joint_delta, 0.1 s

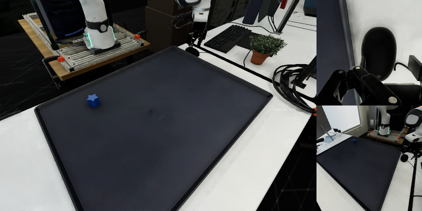R joints 28 29 16 -127 -20 153 64, 387 399 31, 0 -1 -100, 4 100 -1, 70. Camera 908 -360 467, -50 47 -73, 66 75 3

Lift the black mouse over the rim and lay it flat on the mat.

R489493505484505511487499
